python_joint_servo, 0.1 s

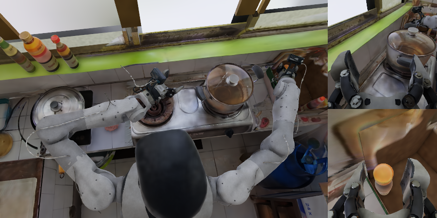R joints -5 -32 -4 -36 3 3 13, 657 -701 199, 85 -40 -34, -43 -90 0, 63. L joints -15 -46 18 -118 -11 18 14, 474 -52 386, 60 -80 0, -80 -60 0, 95. Camera -8 -5 1207, 38 1 -93, -1 -100 -2
right.servo_j([-0.096, -0.553, -0.069, -0.629, 0.055, 0.060, 0.227])
right.gripper.move(0.063)
left.servo_j([-0.264, -0.810, 0.306, -2.054, -0.193, 0.309, 0.238])
left.gripper.move(0.095)

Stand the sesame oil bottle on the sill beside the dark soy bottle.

right.servo_j([-0.116, -0.589, -0.069, -0.563, 0.064, 0.032, 0.214])
right.gripper.move(0.062)
left.gripper.move(0.096)
